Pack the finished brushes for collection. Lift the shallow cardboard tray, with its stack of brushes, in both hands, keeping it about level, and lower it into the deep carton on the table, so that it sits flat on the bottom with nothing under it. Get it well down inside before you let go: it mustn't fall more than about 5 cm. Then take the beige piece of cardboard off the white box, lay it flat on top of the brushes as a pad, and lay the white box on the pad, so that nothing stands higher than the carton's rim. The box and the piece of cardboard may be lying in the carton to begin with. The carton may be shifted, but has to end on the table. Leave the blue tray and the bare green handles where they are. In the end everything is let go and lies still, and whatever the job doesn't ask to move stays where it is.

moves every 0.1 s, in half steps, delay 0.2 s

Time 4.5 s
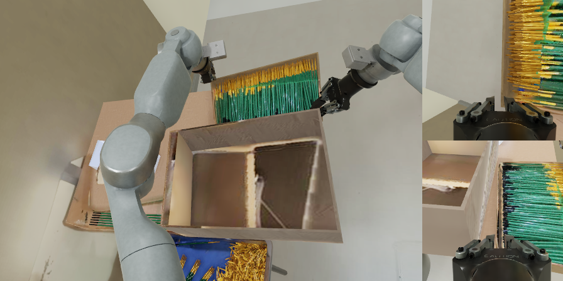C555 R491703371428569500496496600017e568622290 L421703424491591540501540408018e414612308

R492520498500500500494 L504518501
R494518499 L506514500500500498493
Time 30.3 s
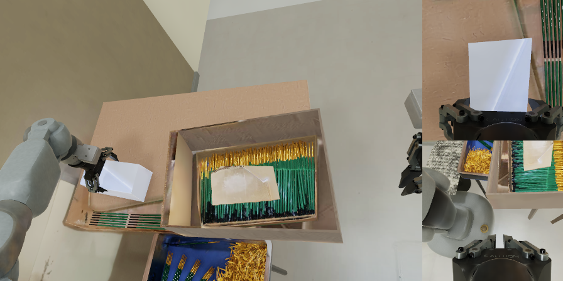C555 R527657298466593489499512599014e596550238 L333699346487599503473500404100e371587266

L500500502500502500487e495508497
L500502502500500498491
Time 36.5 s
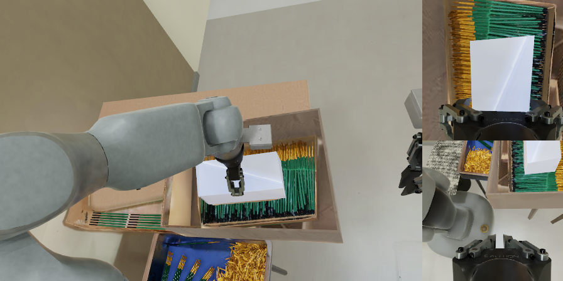C555 R527657298466593489499512599014e596550238 L443689327483598504498504400100e425545277

L500486498
L500472498
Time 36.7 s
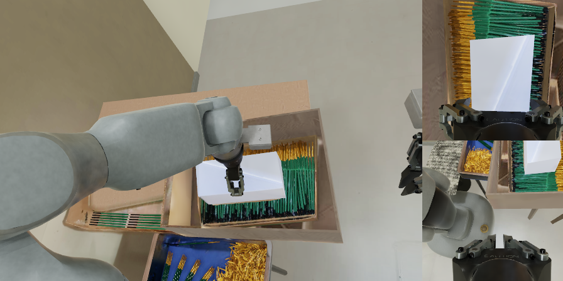C555 R527657298466593489499512599014e596550238 L443689327483598504498504400100e425545276

L501442502
L500420502e517460442
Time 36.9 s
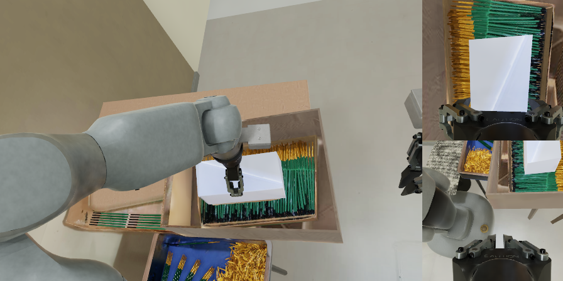C555 R527657298466593489499512599014e596550238 L443687327484599504499503400100e424543274

L500406508e515458434
L499406506
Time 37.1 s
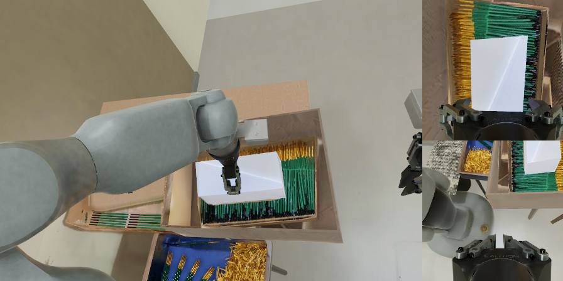C555 R527657298466593489499512599014e596550238 L444679326484599503498503400100e425540269

L498422508
L498440508
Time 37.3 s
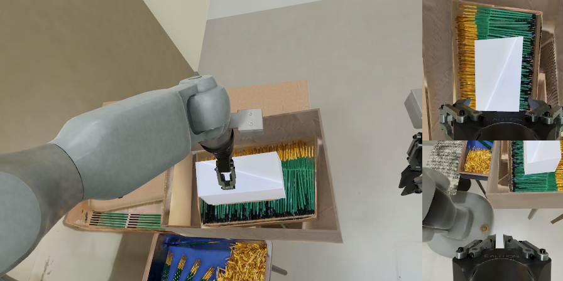C555 R527657298466593489499512599014e596550238 L444669326484599503499503400100e426536263

L497470503
L499490504
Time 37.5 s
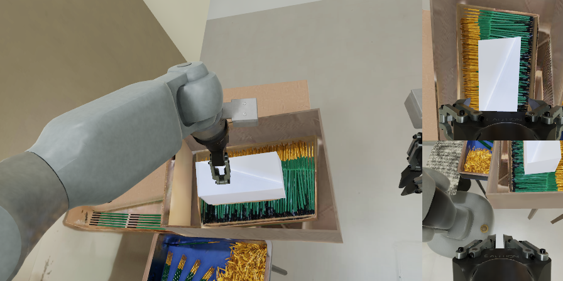C555 R527657298466593489499512599014e596550238 L443663327484599503499503400100e426534259

hold
hold
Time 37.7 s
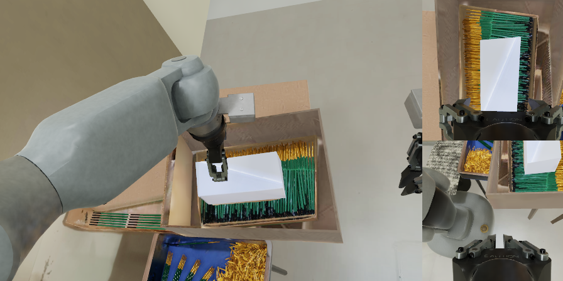C555 R527657298466593489499512599014e596550238 L443661327484599504499504400100e426534258

hold
hold
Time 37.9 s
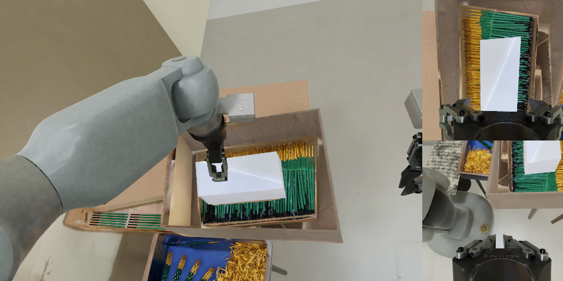C555 R527657298466593489499512599014e596550238 L443661327484599504499504400100e426534258

hold
hold
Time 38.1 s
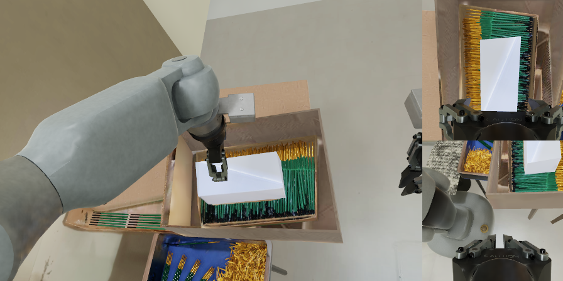C555 R527657298466593489499512599014e596550238 L443661327483599504499504400100e426534258

hold
hold
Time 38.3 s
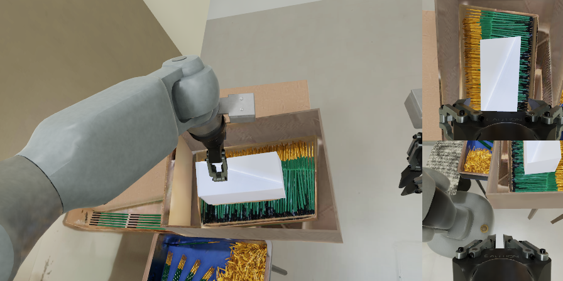C555 R527657298466593489499512599014e596550238 L443661327483599504498504400100e426534258

hold
hold
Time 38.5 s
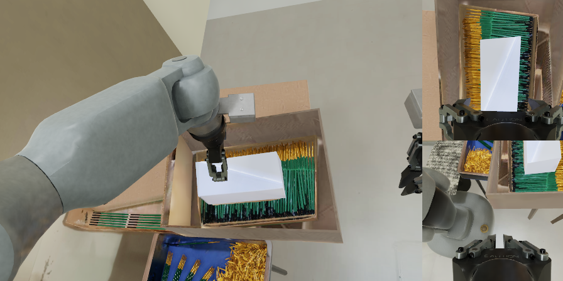C555 R527657298466593489499512599014e596550238 L443661327483599504498504400100e426534258

hold
hold
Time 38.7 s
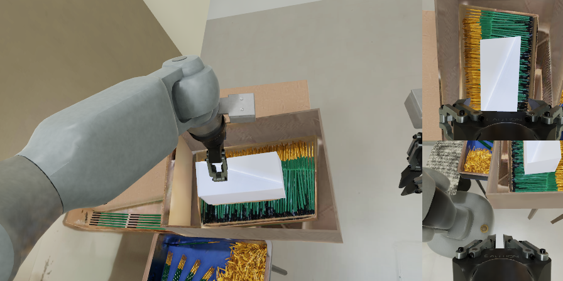C555 R527657298466593489499512599014e596550238 L443661327483599504498504400100e426534258

done
